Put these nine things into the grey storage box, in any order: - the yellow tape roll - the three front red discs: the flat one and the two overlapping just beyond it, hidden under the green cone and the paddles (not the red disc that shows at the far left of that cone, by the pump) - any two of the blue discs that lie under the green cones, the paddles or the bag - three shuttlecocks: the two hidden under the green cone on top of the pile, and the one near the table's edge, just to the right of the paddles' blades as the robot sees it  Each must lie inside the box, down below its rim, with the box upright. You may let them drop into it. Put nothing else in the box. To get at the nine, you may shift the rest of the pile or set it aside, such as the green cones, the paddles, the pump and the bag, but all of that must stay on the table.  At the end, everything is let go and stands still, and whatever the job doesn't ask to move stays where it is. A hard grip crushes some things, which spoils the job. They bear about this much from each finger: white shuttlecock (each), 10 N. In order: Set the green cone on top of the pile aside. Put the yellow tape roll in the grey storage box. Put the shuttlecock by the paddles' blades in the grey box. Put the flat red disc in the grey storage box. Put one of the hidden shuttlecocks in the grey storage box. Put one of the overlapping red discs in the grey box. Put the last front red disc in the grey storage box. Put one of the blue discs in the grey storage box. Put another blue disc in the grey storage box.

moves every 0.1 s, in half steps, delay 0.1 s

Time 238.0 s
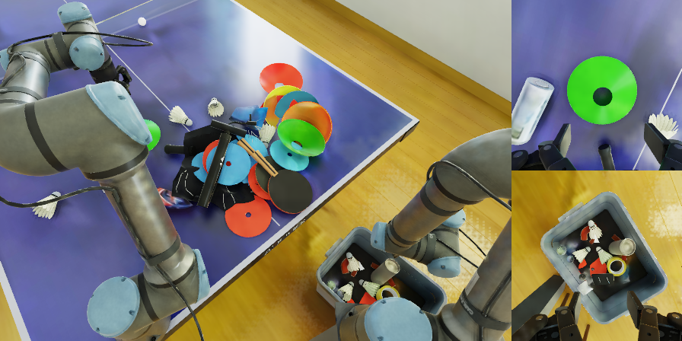C556 R636767341500600501598500522060 L386686441500600499548501588088

hold
hold
hold
hold
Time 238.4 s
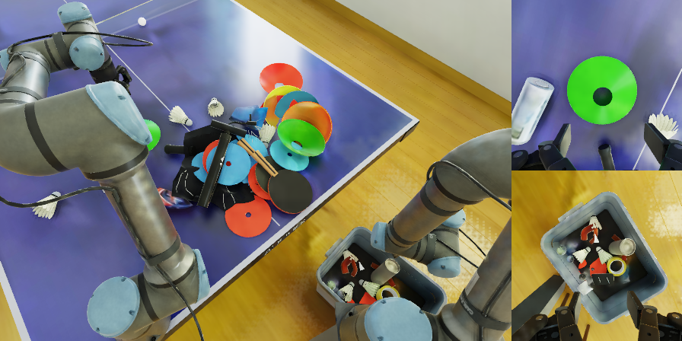C556 R636767341500600501598500522060 L386686441500600499548501588088

hold
hold
R490488504500498500476
R482476509500494500476
R458442519501484502479
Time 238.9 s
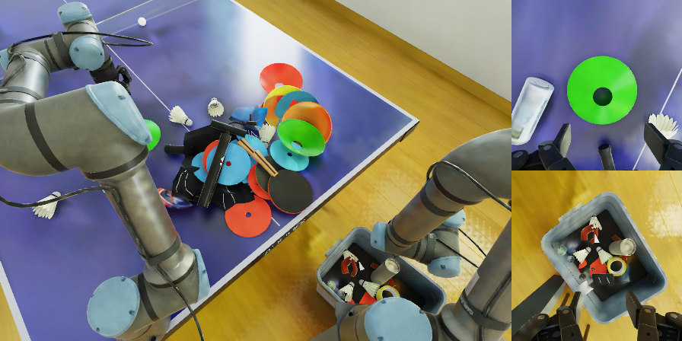C556 R634765342500600501597500523042 L386686441500600499548501588088

R440418528504476502494
R420390538505468504500
R412384541505466504500
R407376544505466504500
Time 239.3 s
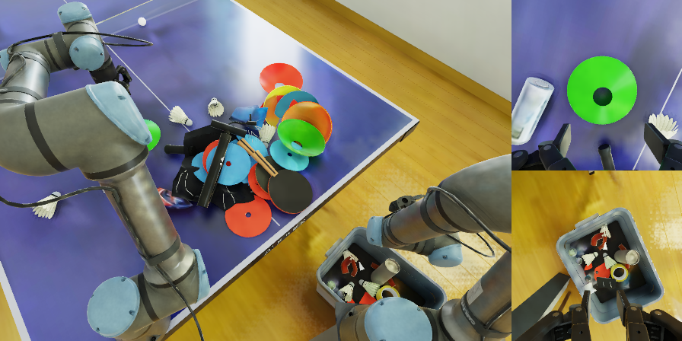C556 R621747348497600502592501540036 L386686441500600499548501588088

R407376544507466503500
R410376545507466503500
R409376543507464503500
R404380543505464504500
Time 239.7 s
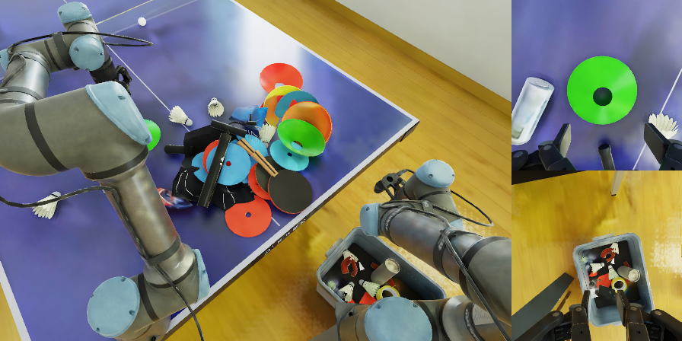C556 R605725355495600505581501559036 L386686441500600499548501588088

R401382541506464506500
R389396537506462506500
R378404532506460506500
R361428523505458504500
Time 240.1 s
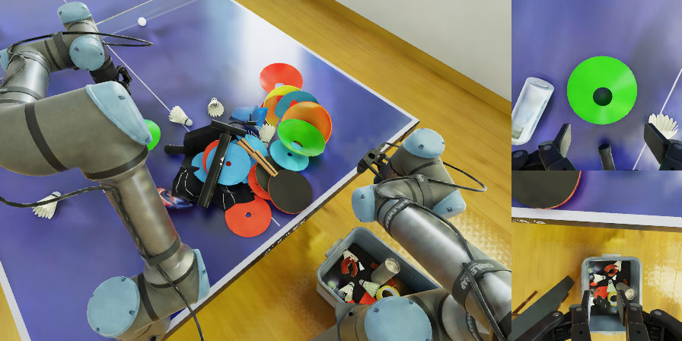C556 R585705362490599507564501577036 L386686441500600499548501588088

R354444519504460507500
R344474508504460507500
R343490502503462508500
R342514493501462506500
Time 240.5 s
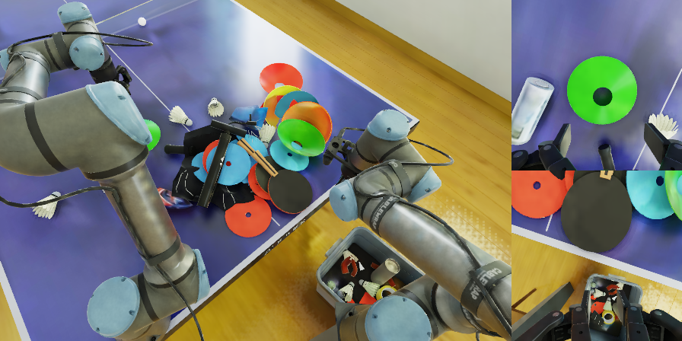C556 R557698364484598506542501591036 L386686441500600499548501588088

R344524489501464506500
R345534486501464506500
R344536485501466506500
R345536486501466506500
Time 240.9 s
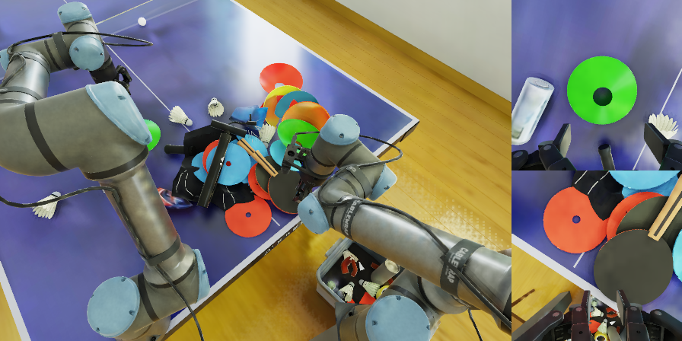C556 R529703362479598503521501598036 L386686441500600499548501588088

R344534485501466506500
R355532487501468506500
R367530487501470506500
R406522490502478503500
